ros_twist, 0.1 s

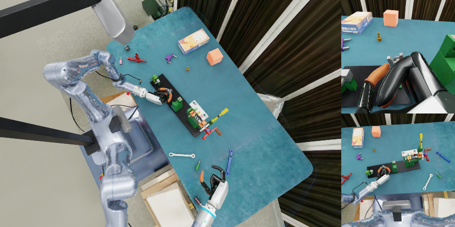R 302 -358 301, 10 100 0, 100 -10 0, 40, tips -39 90 119, -59 124 141, -43 77 79, -57 76 66, -73 78 56. L 371 104 77, 91 8 -40, 10 -99 3, 31, tips 14 93 121, 35 125 142, 30 83 80, 44 81 69, 59 84 56. Camera 197 -224 1051, 12 20 -97, 87 -50 0

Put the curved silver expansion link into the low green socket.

right_twist: {linear: {x: 0.000, y: 0.000, z: 0.000}, angular: {x: 0.00, y: 0.00, z: 0.00}}
right_gripper: {position: 0.042}
right_thumb: {thumb_x: 0.000, thumb_y: 0.000, thumb_z: 0.000}
right_index: {index_x: 0.000, index_y: 0.000, index_z: 0.000}
right_middle: {middle_x: 0.000, middle_y: 0.000, middle_z: 0.000}
right_ring: {ring_x: 0.000, ring_y: 0.000, ring_z: 0.000}
right_little: {little_x: 0.000, little_y: 0.000, little_z: 0.000}
left_twist: {linear: {x: -0.004, y: -0.002, z: -0.017}, angular: {x: 0.00, y: 0.00, z: 0.00}}
left_gripper: {position: 0.000}
left_thumb: {thumb_x: 0.000, thumb_y: 0.000, thumb_z: 0.000}
left_index: {index_x: 0.000, index_y: 0.000, index_z: 0.000}
left_middle: {middle_x: 0.000, middle_y: 0.000, middle_z: 0.000}
left_ring: {ring_x: 0.000, ring_y: 0.000, ring_z: 0.000}
left_little: {little_x: 0.000, little_y: 0.000, little_z: 0.000}
